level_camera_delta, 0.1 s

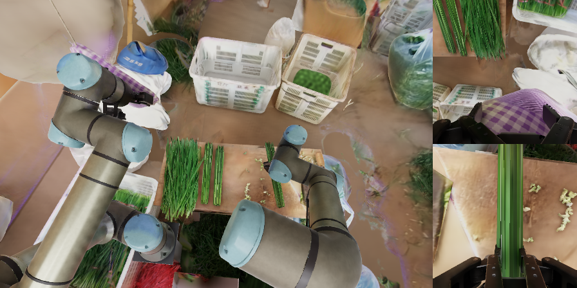R 276 948 429, 0 100 0, -100 0 -4, 27. L -267 590 526, 4 86 50, -100 0 8, 88. Camera 1028, 1 85 52, 100 -1 0

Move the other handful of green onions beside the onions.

R428500504500504500473
